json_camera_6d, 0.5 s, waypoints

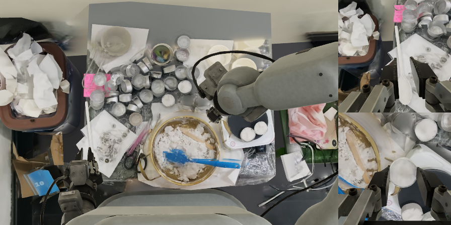R 133 0 1115, 0 15 99, 75 -66 10, 36. L -216 101 1094, -9 -60 80, 99 -12 2, 16. Camera 1196, 0 -15 -99
{"right": {"position": [0.133, 0.000, 1.115], "rotation": [-0.664, -0.739, 0.114, 0.748, -0.657, 0.096], "gripper": 0.036}, "left": {"position": [-0.216, 0.101, 1.094], "rotation": [-0.082, -0.795, -0.601, 0.993, -0.118, 0.021], "gripper": 0.016}}

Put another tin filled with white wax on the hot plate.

{"right": {"position": [0.172, 0.025, 1.104], "rotation": [-0.579, -0.805, 0.129, 0.815, -0.572, 0.089], "gripper": 0.000}, "left": {"position": [-0.216, 0.101, 1.094], "rotation": [-0.081, -0.795, -0.601, 0.993, -0.118, 0.021], "gripper": 0.016}}
